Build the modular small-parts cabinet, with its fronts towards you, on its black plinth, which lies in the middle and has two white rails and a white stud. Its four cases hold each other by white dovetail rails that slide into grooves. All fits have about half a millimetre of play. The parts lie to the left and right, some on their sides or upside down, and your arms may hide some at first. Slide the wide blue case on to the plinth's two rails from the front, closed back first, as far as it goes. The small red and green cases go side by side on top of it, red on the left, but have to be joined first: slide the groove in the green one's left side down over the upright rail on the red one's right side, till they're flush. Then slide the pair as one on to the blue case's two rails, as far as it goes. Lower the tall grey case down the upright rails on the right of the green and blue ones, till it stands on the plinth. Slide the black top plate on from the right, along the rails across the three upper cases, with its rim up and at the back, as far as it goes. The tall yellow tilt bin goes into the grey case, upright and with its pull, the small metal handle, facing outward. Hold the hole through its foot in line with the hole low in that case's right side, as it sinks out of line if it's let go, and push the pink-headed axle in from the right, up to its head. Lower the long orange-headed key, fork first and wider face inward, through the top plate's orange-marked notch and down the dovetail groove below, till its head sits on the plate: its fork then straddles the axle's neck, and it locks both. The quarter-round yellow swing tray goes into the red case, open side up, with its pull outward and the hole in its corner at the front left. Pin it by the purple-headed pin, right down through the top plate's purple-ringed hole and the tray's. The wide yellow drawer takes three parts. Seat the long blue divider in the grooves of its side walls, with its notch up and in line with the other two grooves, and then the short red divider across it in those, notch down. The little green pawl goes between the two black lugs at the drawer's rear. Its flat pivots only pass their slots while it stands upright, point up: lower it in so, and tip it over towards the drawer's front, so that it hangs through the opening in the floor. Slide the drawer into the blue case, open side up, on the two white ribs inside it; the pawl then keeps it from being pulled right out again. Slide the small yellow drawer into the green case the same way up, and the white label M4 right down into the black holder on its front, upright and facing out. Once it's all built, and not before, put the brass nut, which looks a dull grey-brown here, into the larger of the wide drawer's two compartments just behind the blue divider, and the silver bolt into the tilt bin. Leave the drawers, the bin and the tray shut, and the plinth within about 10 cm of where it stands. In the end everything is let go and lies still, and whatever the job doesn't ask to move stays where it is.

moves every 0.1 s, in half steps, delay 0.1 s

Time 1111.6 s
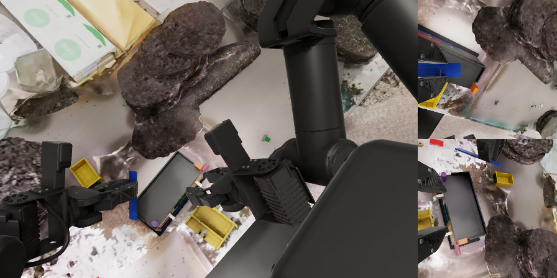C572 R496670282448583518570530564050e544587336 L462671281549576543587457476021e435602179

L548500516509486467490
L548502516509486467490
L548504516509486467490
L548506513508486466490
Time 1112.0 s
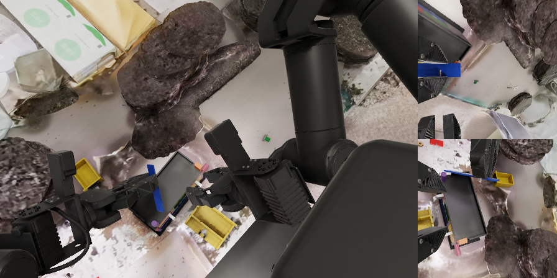C572 R496670282448583518570530564050e544587336 L473671285561559553576438480021e437607175

L544506512507488467490
L537508511507492473490
L531506511505494477490
L520504505501496487490
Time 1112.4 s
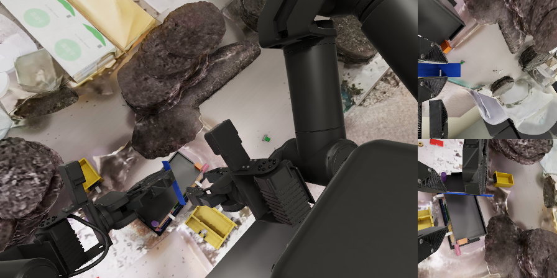C572 R496670282448583518570530564050e544587336 L481672287568543560564425482021e440612173

L514504505501496490490
L514502508503496489490
L517502505503498489490
L514502505504498490490
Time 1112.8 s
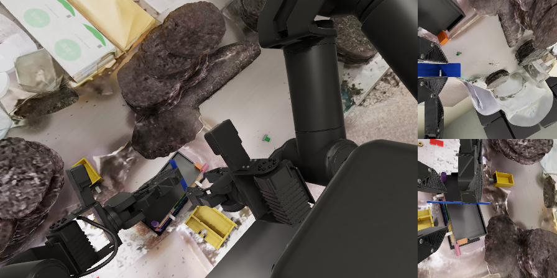C572 R496670282448583518570530564050e544587336 L484672288569537562558421482021e441615173

L514502505504498490490
L513504504501498490490
L511502505501498490490
L507500504501498493490
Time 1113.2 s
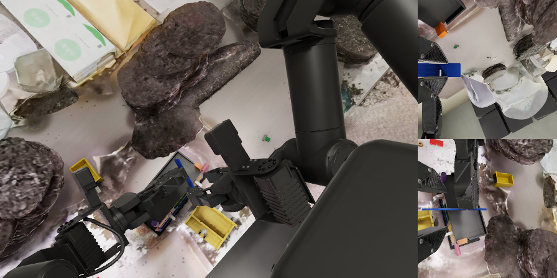C572 R496670282448583518570530564050e544587336 L487673289571531563553417481021e442617173

hold
hold
hold
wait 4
R496504501500500500475
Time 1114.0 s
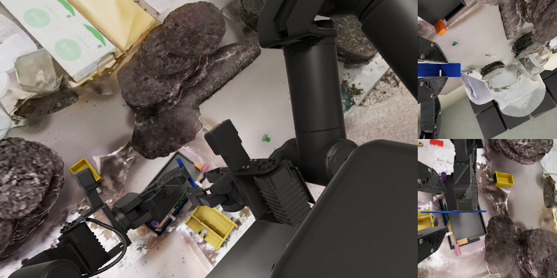C572 R496670282448583518570530564050e544587336 L488673289571530564552417482021e443618173

R493508502500500500475
R486514506499500501473
R486518506499500501485
R487518507500500500492
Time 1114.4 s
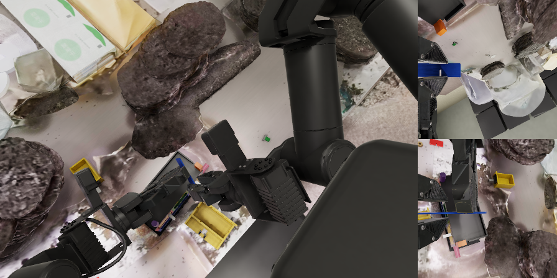C572 R494672282447583518570531564020e545588336 L488673289571530564552417481021e443618174

R492510503
R492508503
R492510503
R492512503
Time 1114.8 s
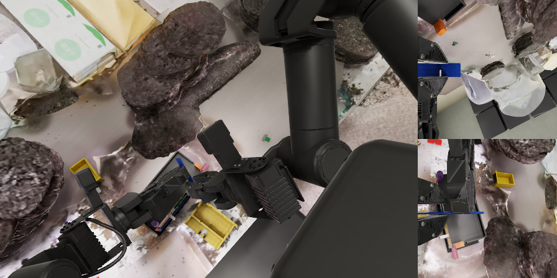C572 R492675283447583517570531565018e545589337 L488673289571530564552417481021e443618174

R492512503
R492514503
R493508502
R497504500500502500482
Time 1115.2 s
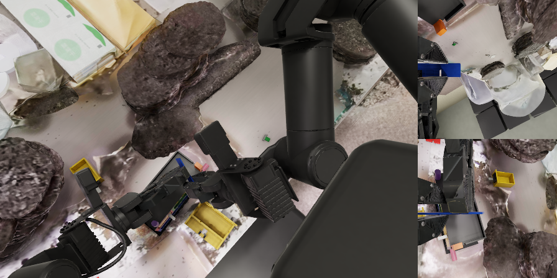C572 R491677283447583517570531565018e546590337 L488673289571530564552417481021e443618174

R497500500500500500482
R500500500500500500490
hold
hold
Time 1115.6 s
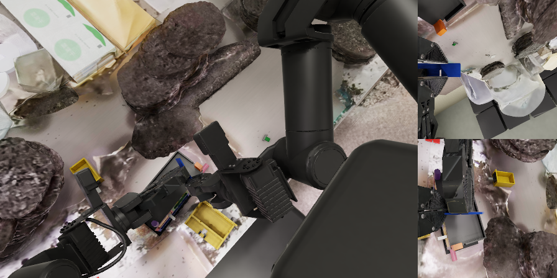C572 R491677283447583518570531565003e546590337 L488673289571530564552417481021e443618174

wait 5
L500502500500500503516
L500502500499500501516
L500500500500500500513
L497500500500500500505
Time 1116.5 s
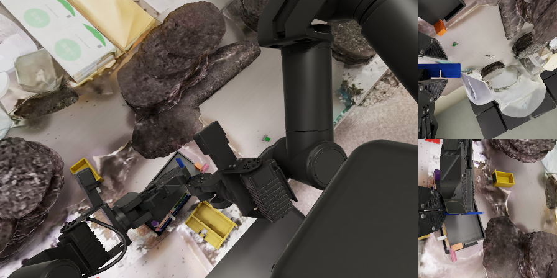C572 R491677283447583518570531565003e546590337 L488673289571530564552417482034e443618174

hold
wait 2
L494498494
L490496490
L486496489
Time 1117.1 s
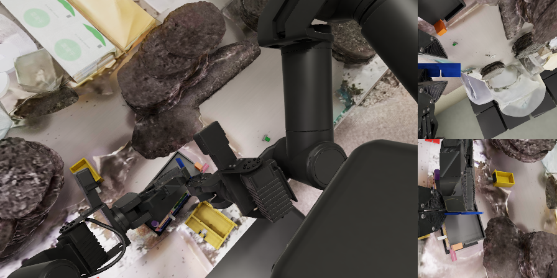C572 R491677283447583518570531564003e546590337 L487672288571530564552417482034e443617173

L489494492
L490494490
L490494490
L490494490
